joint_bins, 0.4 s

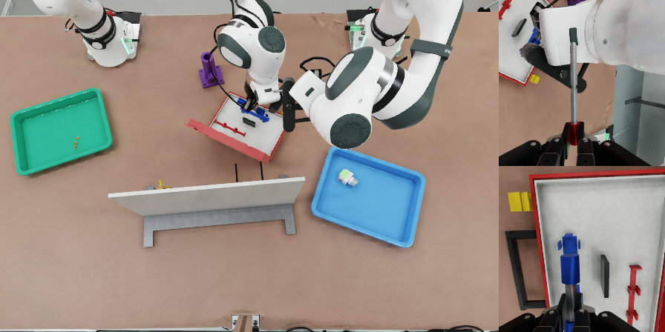R joints 73 34 -13 -98 8 123 -4, 288 27 81, -5 -15 -99, 88 -47 2, 13. L joints -27 22 -4 -89 -22 73 56, 367 189 301, -71 -4 -70, -70 -5 71, 12. Camera 850 35 1043, -33 -1 -94, 0 100 -1

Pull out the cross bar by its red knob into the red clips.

128 130 128 128 129 130 127 0 128 128 128 128 128 128 128 0
